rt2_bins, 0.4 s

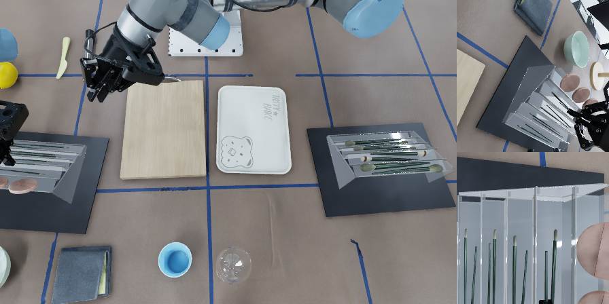R 545 -498 107, 26 -3 -96, 96 -10 26, 4. L 444 -257 234, 32 -62 -72, 32 -64 70, 21. Camera 847 -13 808, -40 8 -91, 6 100 6

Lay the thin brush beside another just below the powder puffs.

0 128 128 129 128 128 128 201 128 128 128 128 128 128 194
